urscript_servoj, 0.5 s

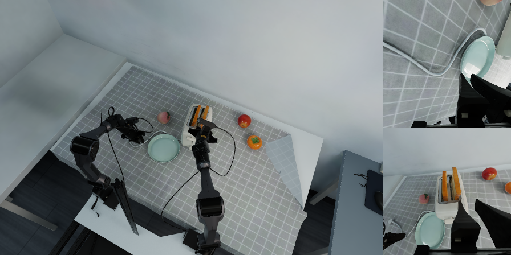R joints 33 97 -81 -25 26 46, 439 -52 236, 75 28 -59, 17 -96 -24, 31. L joints 13 91 -51 -33 53 9, 300 262 78, 17 -39 -90, 32 -85 43, 18. Camera -205 -317 1367, 47 24 -85, 46 -89 0
servoj([0.5825, 1.6874, -1.4101, -0.4290, 0.4562, 0.8044]) # right
rq_move(177) # right
servoj([0.2191, 1.5851, -0.8909, -0.5822, 0.9204, 0.1538]) # left
rq_move(208) # left

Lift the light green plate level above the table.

servoj([0.5927, 1.7166, -1.4462, -0.4268, 0.4558, 0.7924]) # right
rq_move(178) # right
servoj([0.2252, 1.6267, -0.9207, -0.6027, 0.9492, 0.1684]) # left
